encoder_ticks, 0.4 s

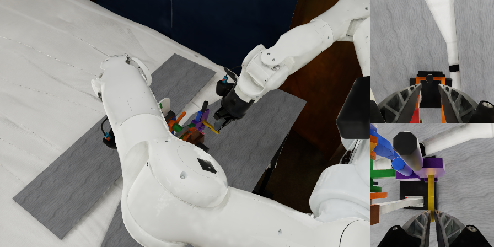R joints 9 -30 -15 -129 163 6 -60, 357 -92 280, 31 28 -91, -17 -93 -34, 8. L joints -37 -64 44 -81 132 -25 72, 463 133 350, -1 -4 -100, 99 -16 0, 25. Camera 108 450 1038, 36 -52 -78, -82 -57 0
2150,1711,1873,577,3907,2112,1365,8,1631,1320,2546,1127,3553,1761,2866,25

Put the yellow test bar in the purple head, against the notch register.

2150,1704,1875,601,3908,2129,1371,0,1631,1320,2546,1127,3553,1761,2866,26
